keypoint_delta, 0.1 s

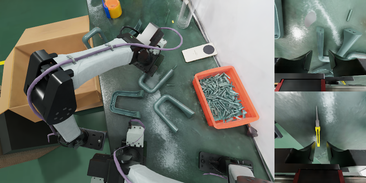R -55 573 -112, 6 98 16, 99 -5 -9, 43. L 0 561 284, 25 92 30, 78 -1 -63, 62. Camera 610, -8 95 29, 100 8 0

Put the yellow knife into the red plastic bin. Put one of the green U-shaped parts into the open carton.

R496521501500500501491502502 L499521498499500498499500498
